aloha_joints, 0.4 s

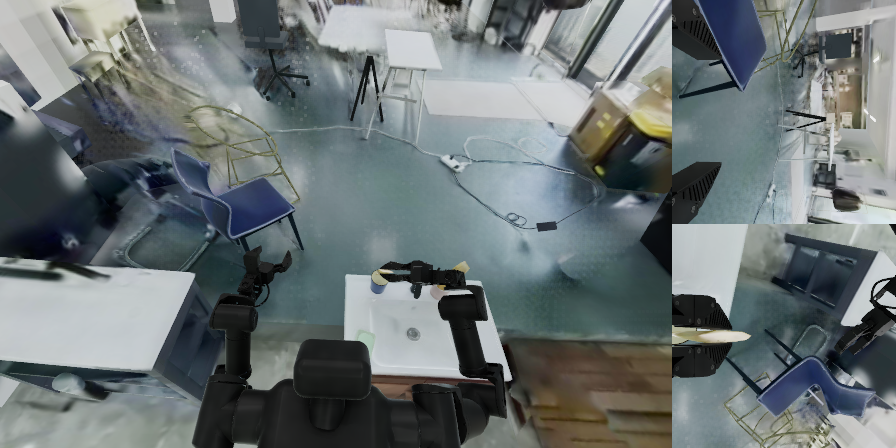R joints -17 -41 -6 -119 0 20 84, 489 -187 241, 37 73 -57, 86 -4 50, 15. L joints -13 11 8 -134 12 67 -9, 591 235 218, 95 -15 -27, -15 -99 1, 108. Camera -101 -2 1152, 67 0 -75, 4 -100 3
[-0.224, 0.185, 0.136, -2.340, 0.203, 1.164, -0.155, 1.00, -0.296, -0.711, -0.109, -2.084, 0.005, 0.345, 1.468, 0.14]

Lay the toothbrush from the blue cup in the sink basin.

[-0.224, 0.185, 0.136, -2.340, 0.203, 1.164, -0.155, 1.00, -0.307, -0.718, -0.117, -2.092, 0.001, 0.354, 1.473, 0.00]
